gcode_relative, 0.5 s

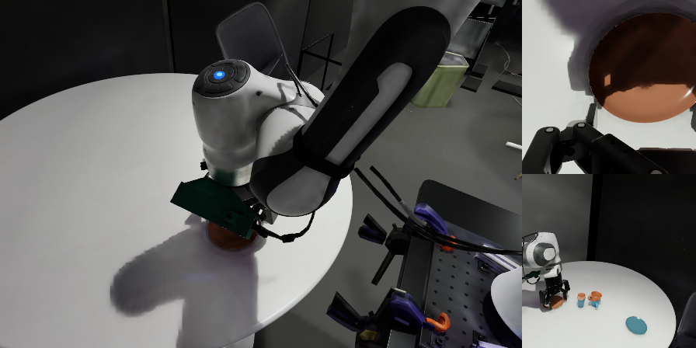R 525 50 11, 0 -23 -97, 100 0 0, 88. Camera 338 429 519, 28 -68 -68, -88 -46 10

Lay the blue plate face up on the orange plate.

G91 G1 X0.6 Y-12.7 Z22.6
